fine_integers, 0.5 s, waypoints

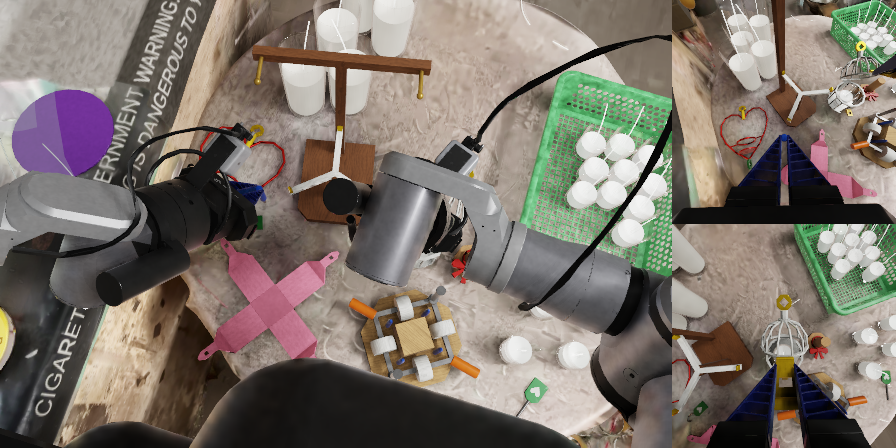R 426 -53 166, 44 -19 -88, -40 -92 0, 26. L 389 199 191, 64 -30 -71, -42 -91 0, 10. Camera 138 7 914, 30 9 -95, 27 -96 0
42581,-5286,16624,28926,-6040,7328,2589,38866,19923,19081,26919,-6012,11197,973

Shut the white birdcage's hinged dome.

38031,-3463,11621,27735,-5621,10034,2164,38870,19927,19089,26928,-6009,11206,0
